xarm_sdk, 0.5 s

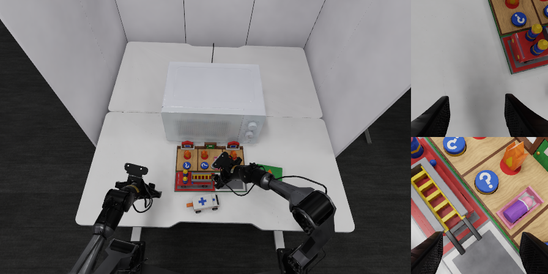R 330 -30 97, 36 41 -84, 79 -62 3, 71. L 226 260 192, 52 -11 -85, -21 -98 0, 50. Camera -93 47 1073, 52 -1 -85, 2 -100 2
right.set_servo_cartesian([330.0, -29.8, 97.2, 178.0, -33.0, 53.0])
right.set_gripper_position(602)
left.set_servo_cartesian([226.0, 260.2, 192.0, -179.9, -31.9, -12.2])
left.set_gripper_position(426)

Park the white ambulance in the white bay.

right.set_servo_cartesian([240.4, 16.7, 105.3, 177.0, -4.3, 90.5])
right.set_gripper_position(612)
left.set_servo_cartesian([226.1, 260.2, 192.0, -179.8, -31.9, -12.2])
left.set_gripper_position(423)
